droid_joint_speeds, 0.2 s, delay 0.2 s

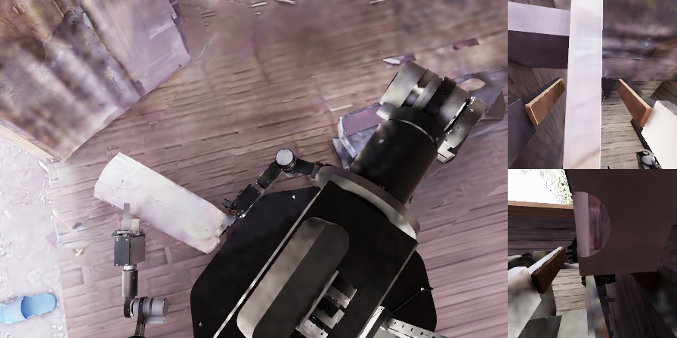R joints 86 -89 -105 -77 88 69 -18, 238 -16 138, 9 99 -13, 3 -13 -99, 63. L joints -90 -80 147 -74 -10 -32 -89, 497 85 133, 61 -78 13, -4 14 99, 62. Camera 90 16 1359, 14 -20 -97, -80 -59 0

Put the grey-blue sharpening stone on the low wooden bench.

[-0.09, 0.31, 0.18, -0.24, 0.19, 0.21, 0.08, 0.15, 0.21, 0.28, -0.05, -0.28, 0.01, -0.07, 0.00, 0.15]
